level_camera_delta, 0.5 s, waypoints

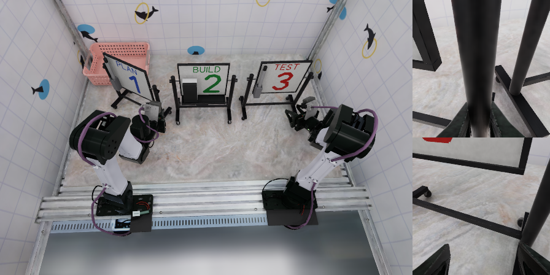R 383 802 579, -44 28 85, 89 2 46, 59. L -180 800 564, 24 25 94, 97 0 -25, 16. Camera 881, 1 88 48, 100 -2 0

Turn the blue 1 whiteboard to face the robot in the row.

R500500500500500500499 L496509539496446501484
